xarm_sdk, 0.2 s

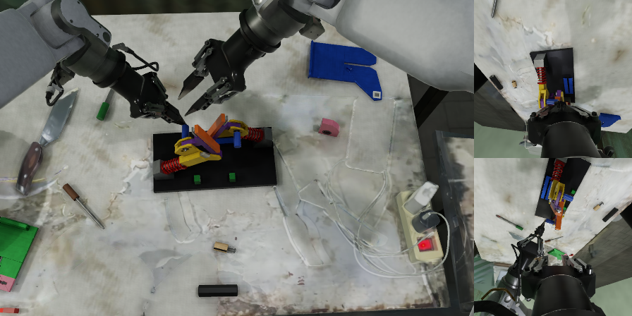R 492 58 270, -22 65 -73, -93 -36 -3, 30. L 522 76 130, -22 -60 -77, 97 -15 -17, 0. Camera 119 -7 996, 35 -2 -94, -5 -100 0
right.set_servo_cartesian([491.9, 57.5, 270.0, -177.5, 43.3, -67.3])
right.set_gripper_position(289)
left.set_servo_cartesian([521.6, 76.3, 129.8, -167.7, 38.3, 89.0])
left.set_gripper_position(0)

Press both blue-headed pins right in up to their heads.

right.set_servo_cartesian([491.9, 57.5, 270.0, -177.5, 43.3, -67.4])
right.set_gripper_position(294)
left.set_servo_cartesian([519.6, 77.0, 130.9, -167.9, 38.3, 89.0])
